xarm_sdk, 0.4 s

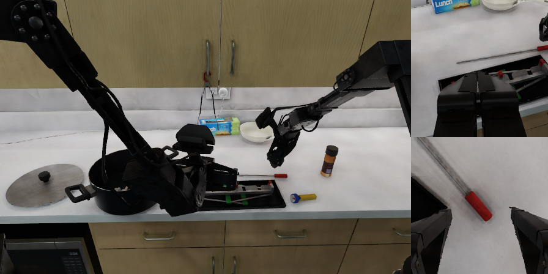R 572 -238 90, 48 1 -88, 68 -64 36, 57. L 325 19 246, 93 -25 -25, -26 -97 -1, 0. Camera -189 44 591, 88 -3 -47, -3 -100 0
right.set_servo_cartesian([571.5, -238.3, 90.5, 157.7, -18.1, 53.7])
right.set_gripper_position(717)
left.set_servo_cartesian([324.8, 18.9, 246.4, -177.6, -75.3, -17.4])
left.set_gripper_position(0)

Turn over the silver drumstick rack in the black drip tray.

right.set_servo_cartesian([572.8, -181.2, 99.4, 161.2, -10.8, 63.2])
right.set_gripper_position(653)
left.set_servo_cartesian([324.8, 18.9, 246.4, -177.9, -75.3, -17.2])
